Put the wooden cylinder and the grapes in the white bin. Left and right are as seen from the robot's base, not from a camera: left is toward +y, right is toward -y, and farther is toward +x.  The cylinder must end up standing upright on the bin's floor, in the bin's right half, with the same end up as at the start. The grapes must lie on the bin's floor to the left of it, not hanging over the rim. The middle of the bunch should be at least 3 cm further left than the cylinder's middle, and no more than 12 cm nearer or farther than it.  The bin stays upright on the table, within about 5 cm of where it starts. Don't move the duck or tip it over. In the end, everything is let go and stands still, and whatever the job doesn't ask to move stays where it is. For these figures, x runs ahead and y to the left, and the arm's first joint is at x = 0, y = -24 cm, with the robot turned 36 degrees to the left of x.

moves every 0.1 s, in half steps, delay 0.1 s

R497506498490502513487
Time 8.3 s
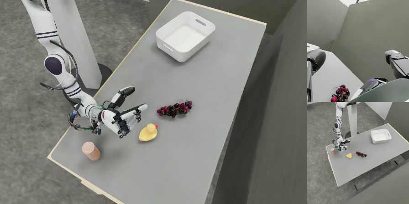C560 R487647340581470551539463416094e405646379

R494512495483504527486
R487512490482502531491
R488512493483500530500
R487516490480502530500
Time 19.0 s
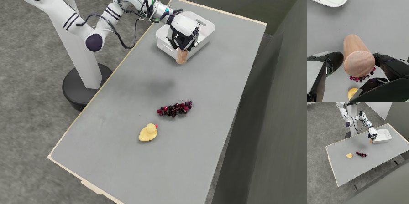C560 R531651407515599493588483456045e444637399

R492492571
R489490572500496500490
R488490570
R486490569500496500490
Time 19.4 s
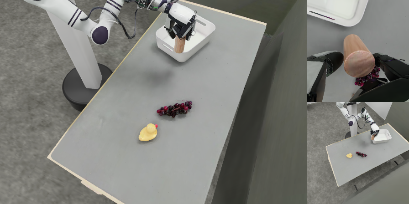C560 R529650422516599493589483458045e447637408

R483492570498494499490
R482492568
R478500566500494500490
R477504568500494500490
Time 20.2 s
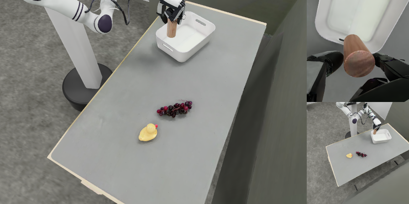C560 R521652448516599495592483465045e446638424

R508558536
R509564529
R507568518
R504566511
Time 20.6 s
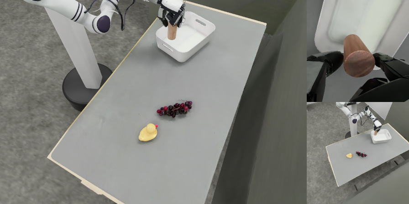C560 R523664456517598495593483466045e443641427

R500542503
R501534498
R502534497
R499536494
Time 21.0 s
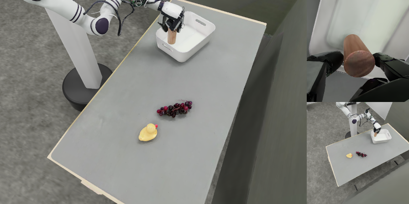C560 R523673457517598495593483467045e440643427

R501528496
R502520497
R500516497
R500516497
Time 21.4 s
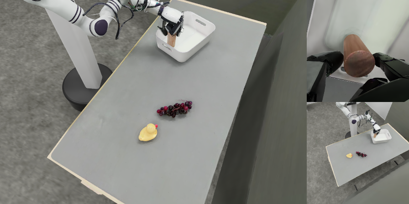C560 R523678457516599495593483467045e438644426

R500516497
R501516496
R501514496
R501512496
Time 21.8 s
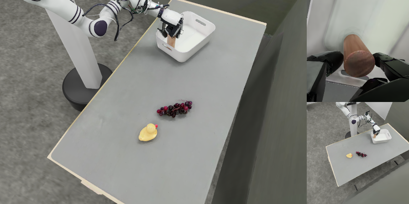C560 R523681457516598495593483467045e438645426

R501506498
hold
hold
hold
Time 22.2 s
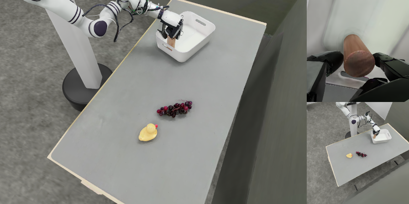C560 R523683457516598494593483467045e437645426

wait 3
R501498498500498500530
R500498500500498500530
R500494497500500500521
R500492497500500500512
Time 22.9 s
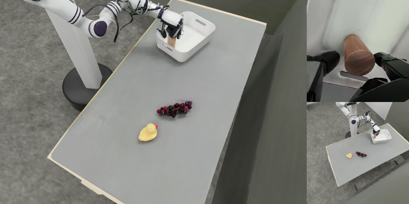C560 R523682457517598494593482468057e438645426

R501476498500500500508
R500460497500500500506
R501444488503502500505
R500438480
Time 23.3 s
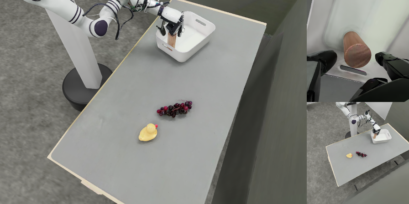C560 R523677456517598493593482468064e439644426

R503460482
R502488494
hold
hold
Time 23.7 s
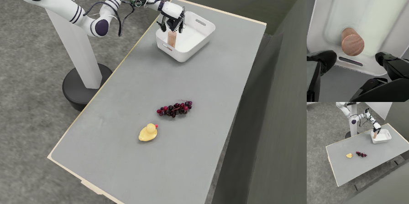C560 R524670454517598495593482467064e440643424

hold
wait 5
R499484477500504500523
R499470457502508501523
R502480440506514499517
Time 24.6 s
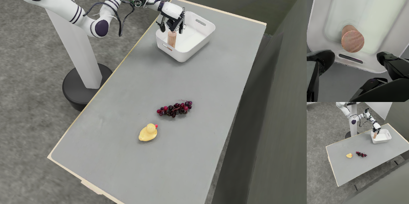C560 R523669451516599494592483466073e441643423

R502498434506516499511
R499512427504516501507
R498514429506516499505
R498514429506516499500
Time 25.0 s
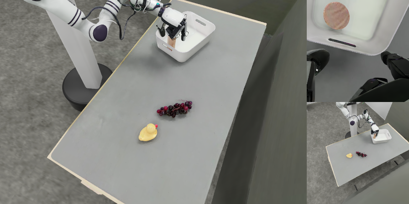C560 R524668437516599496588484455083e440644417

R498512432504516501500
R498512432506516502500
R498514432506516502500
R500514430504516501500
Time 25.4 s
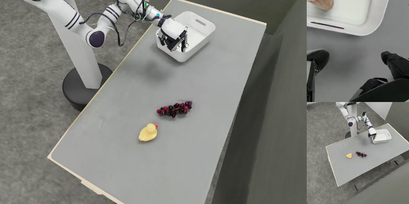C560 R523670423515599498582486445084e438645410

R501514431506516499500
R500514430506516499500
R498514429504516501500
R500514430504516501500
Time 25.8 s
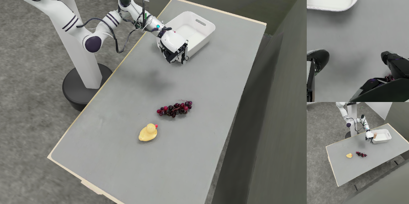C560 R523673409515599500575488435084e436645404

R500514430504516501500
R498516429504516501500
R498516429504516501500
R500514430504518501500
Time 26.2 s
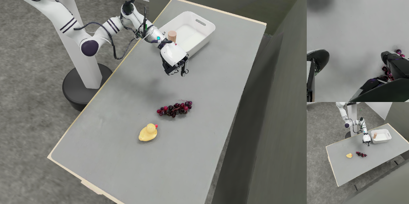C560 R523675394515599502567491427084e435645399

R500514430506518502500
R501512428506516499500
R502510427506516499500
R501512428504516501500
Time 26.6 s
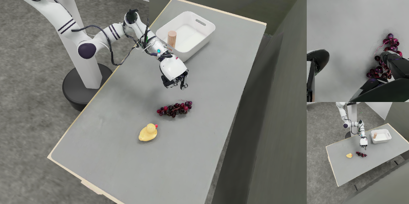C560 R523678380515599504558494419084e434643395

R501512431504516501500
R501506458503508500500
R502504464503508500500
R503506460503510500500
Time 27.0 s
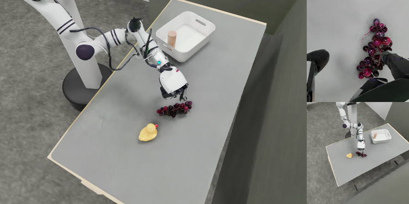C560 R523680368515599505550497414084e434642391

R501506456503510500500
R501504476
R502502481501504498500
R503504480503506500500
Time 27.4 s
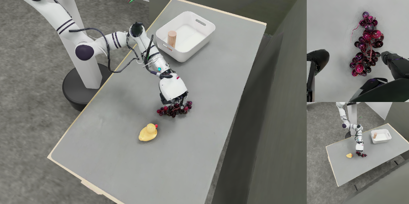C560 R523681362516599506546498411084e435640390

R502504477502506501500
R502502481
R501502486501504498500
R501502486
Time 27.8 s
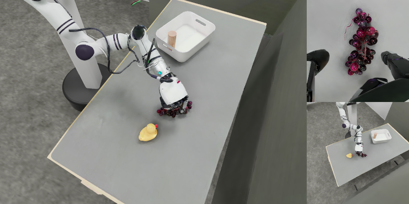C560 R523682358515599507543499410084e436639389

R502502484500502500500
R502500484500504500500
R502500491
hold
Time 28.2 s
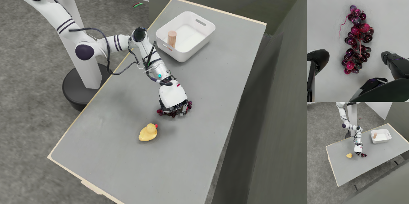C560 R523683355516599507540500408084e436639389

hold
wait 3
R500522503
R500544503
R495562504
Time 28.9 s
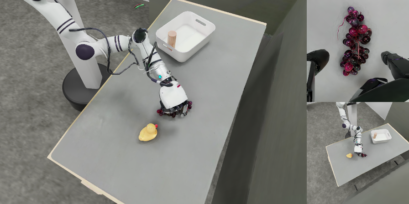C560 R523685355517598507540499408084e436639389

R493564502
R494552501
R496542502
R499526502
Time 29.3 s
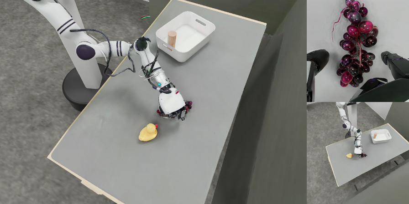C560 R523695355517598507539500408084e435641391

R496518502
R497508500500498500460
R497506500502498501460
R498502499500500500460
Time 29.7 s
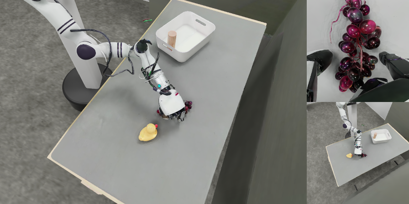C560 R523698355516598507540500409068e435641392

R498500496500500500460
R497502498499500502468
R498502499499500502469
R498500499500500500469
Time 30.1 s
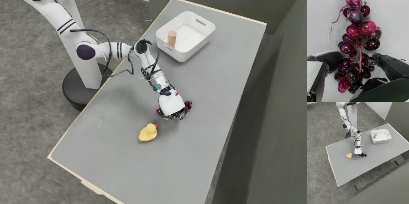C560 R523698355516598507541500409048e435641392

hold
R500484503500496500490
R500466503499492502490
R505448516501488498490
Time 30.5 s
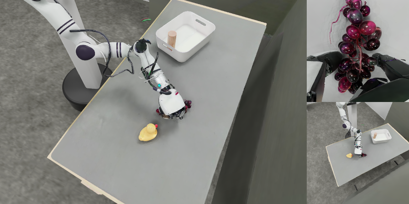C560 R523696356515599507543500410048e434641391

R506442529501486498490
R505464521501492498490
R502486507
R498498499
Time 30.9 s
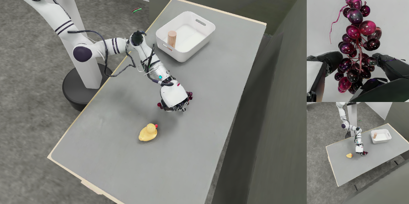C560 R524688360515599508549500413048e433641389

hold
hold
R505476516498494499490
R508454533498486499490
R513456552501482498490
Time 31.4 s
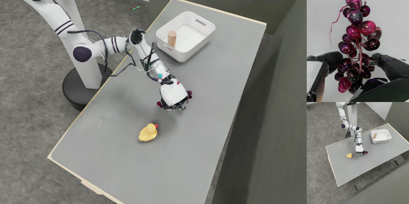C560 R523685361514599508552500414048e433641388

R515468561501482498490
R516478569501482498490
R517480575501482498490
R515480574501482498490
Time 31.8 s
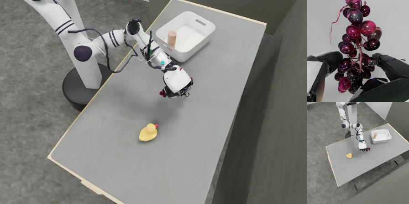C560 R526679373513599510562500421048e434641389

R515480574501482498490
R515480574501482498490
R515480574500482500490
R515480574500482500490
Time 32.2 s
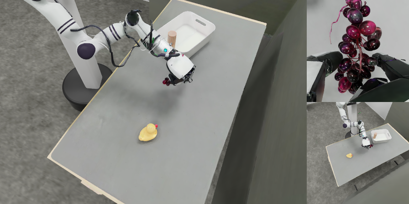C560 R529675387512599512571500430048e436641392

R515480574501482498490
R515480574503482500490
R515480574502482501490
R515478574500482500490
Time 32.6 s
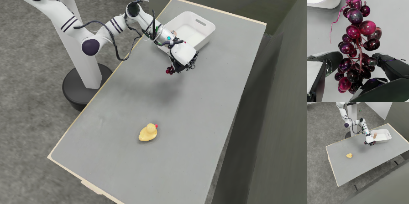C560 R532671401510599514579500439048e440640396

R514480572501482498490
R514482572501482498490
R514480572500482500490
R515480574500482500490
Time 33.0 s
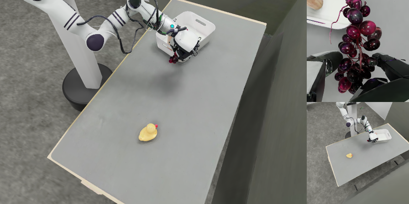C560 R534668415508599515586500449048e443638401

R515482574501482498490
R515484574501482498490
R514484572500482500490
R514484575500482500490
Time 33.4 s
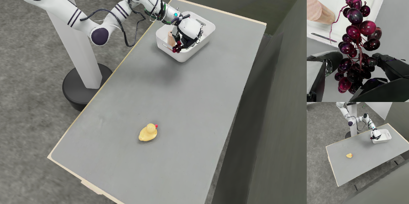C560 R537664429507599516592500460048e447636406

R514486575500482500490
R514488575500480500490
R515490574501480498490
R514496575501482498490
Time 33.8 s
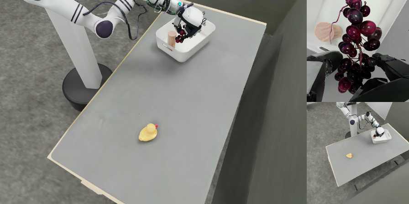C560 R540662443504599516596500473048e451632412

R512500574500482500490
R512506574500482500490
R515508574500482500490
R512520571500482500490
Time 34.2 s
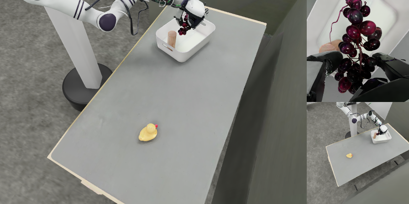C560 R542663458502599517599500485048e453630418

R513528567501482498490
R509546554500484500490
R507554545500486500490
R502564531500492500490
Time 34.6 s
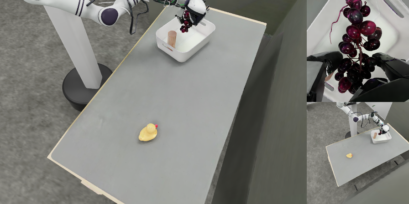C560 R545670469501598517600500496048e453628424

R500572520
R497572510
R498564506
R496546505
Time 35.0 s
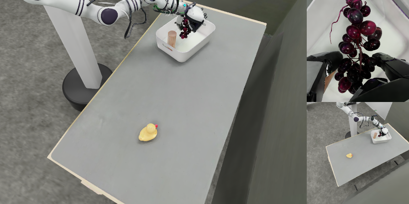C560 R546683472501598518600500498048e451630427

R496538505
R498532506
R496532505
R498526503
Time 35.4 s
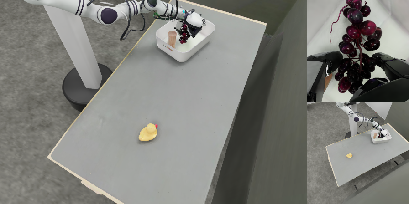C560 R546691472501598517600500498047e450631430

R496518505
R496514505
R498514506
R498516506
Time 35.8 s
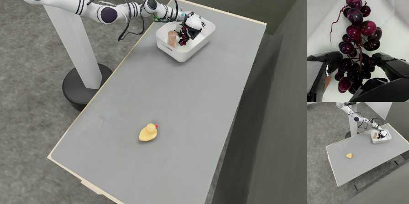C560 R545694472501598517600500498047e450631431

R499516504
R501510506
R499504504
R499498504
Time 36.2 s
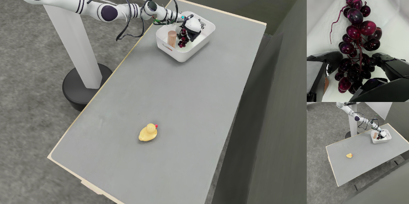C560 R545697472500599517600500498047e450630433

R499498504
hold
hold
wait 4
R500498500500500500537
